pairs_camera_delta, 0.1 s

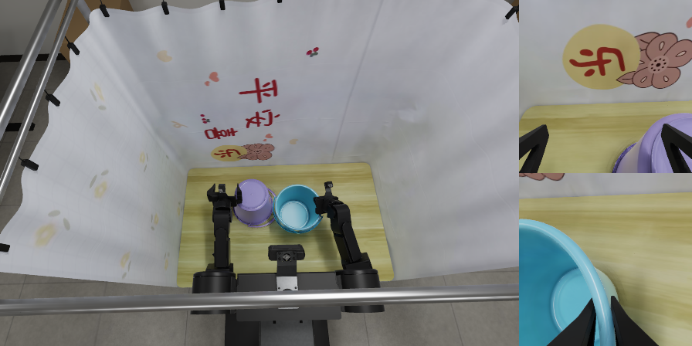R 255 118 1220, -33 -20 92, 94 -8 32, 12. L -148 59 1212, 1 -71 70, 100 -1 -2, 100. Camera 1345, -2 -41 -91

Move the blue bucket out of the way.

R: position x=-21 y=+34 z=-25 rotation rx=+1.2 ry=-3.5 rz=-7.8 grip=-12 | L: grip=-1
